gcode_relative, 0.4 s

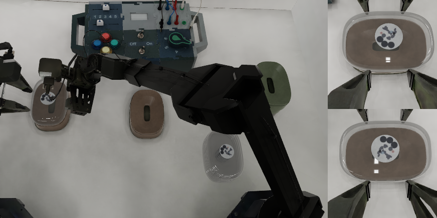R 342 178 54, -2 55 -84, 100 2 -1, 47. L 337 287 58, -1 -57 -82, -100 -1 2, 48. Camera 4 -2 767, 39 -9 -92, -4 -100 8

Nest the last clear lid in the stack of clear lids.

T1 G91 G1 X-24.2 Y-91.4 Z25.8 A0.0 B0.3 C-1.0 S46.5
T2 G91 G1 X-29.8 Y-86.3 Z32.4 A-0.5 B0.2 C-0.1 S48.7
